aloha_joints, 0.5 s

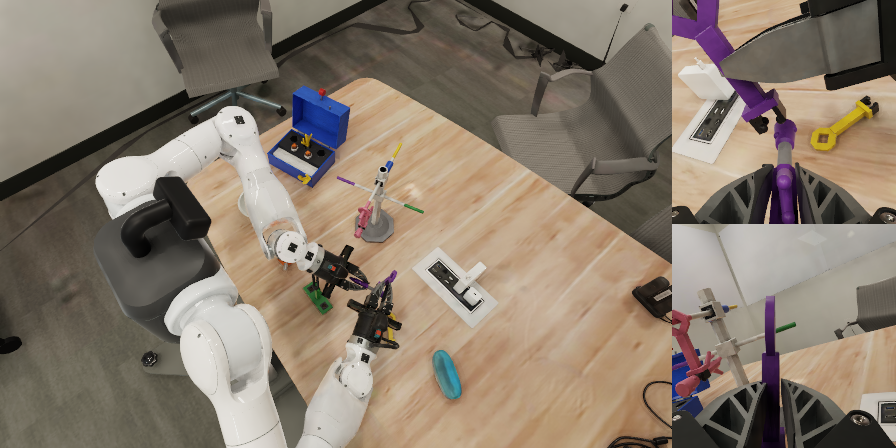R joints 59 31 -105 -108 66 -33 16, 385 -204 167, 86 51 9, 51 -79 -35, 10. L joints 10 -71 28 -114 -75 18 43, 354 -159 124, 51 -63 -58, -86 -37 -35, 13. Camera 44 -447 1146, 31 41 -86, 79 -61 0
[0.181, -1.233, 0.482, -1.995, -1.317, 0.320, 0.753, 0.16, 1.034, 0.548, -1.828, -1.892, 1.155, -0.584, 0.282, 0.12]

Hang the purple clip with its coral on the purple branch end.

[0.208, -1.271, 0.460, -1.967, -1.340, 0.317, 0.785, 0.08, 1.034, 0.548, -1.828, -1.892, 1.155, -0.584, 0.282, 0.03]
